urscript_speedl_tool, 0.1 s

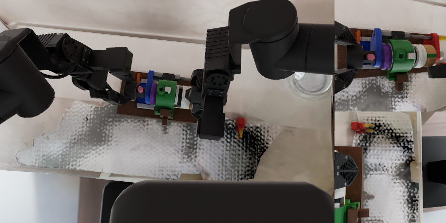R 73 779 160, -4 98 -21, -99 -1 13, 0. L -99 787 221, 46 88 -6, -13 0 -99, 44. Camera 855, 0 98 21, 100 0 0

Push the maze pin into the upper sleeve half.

speedl(in_tool([0.014, -0.022, -0.008, 0.00, 0.00, 0.00]), a=5) # right
rq_move(255) # right
speedl(in_tool([0.000, 0.000, 0.000, 0.00, 0.00, 0.00]), a=5) # left
rq_move(255) # left
